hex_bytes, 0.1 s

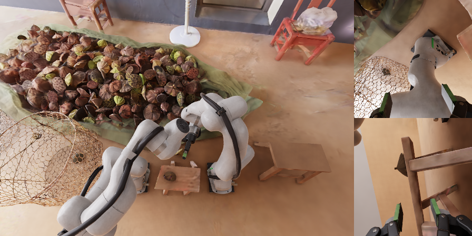R 67 1092 265, -34 -1 -94, 0 100 -1, 52. L -135 890 271, -50 87 0, 59 34 -73, 88. Camera 1257, 1 89 46, 100 -2 0

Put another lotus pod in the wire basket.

80080080080080080066E86C92D7D582787999600A
